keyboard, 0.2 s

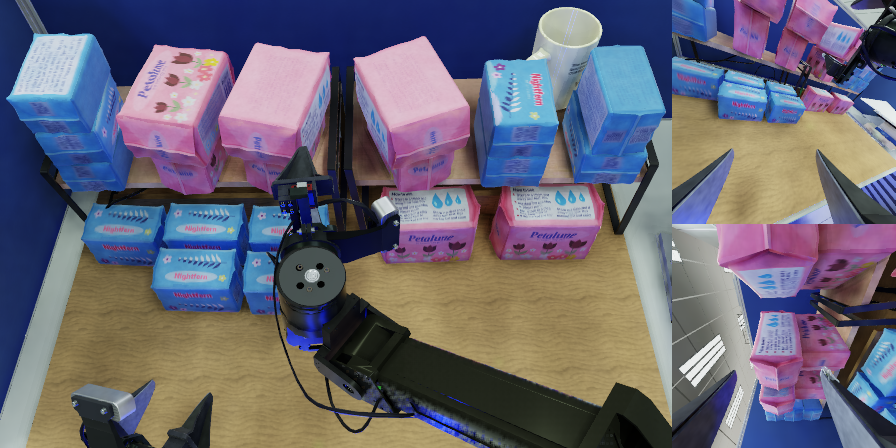R -68 576 437, -7 1 100, 0 100 -1, 89. L -230 726 240, 40 21 89, 88 -36 -31, 89. Camera 859, -5 83 55, 100 6 0

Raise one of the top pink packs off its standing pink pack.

R> a5 r5 w18
